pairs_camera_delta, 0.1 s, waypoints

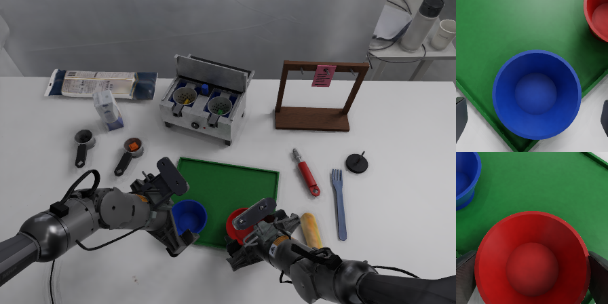R 40 160 709, -40 -9 91, 82 -47 32, 83. L -101 129 685, 40 22 89, 58 69 -43, 104. Camera 722, 0 -54 -84

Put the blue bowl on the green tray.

R: position x=+1 y=+5 z=+3 rotation rx=+0.3 ry=+0.2 rz=-0.6 grip=-12 | L: position x=+0 y=+0 z=+0 rotation rx=-0.1 ry=-0.2 rz=-0.4 grip=+1
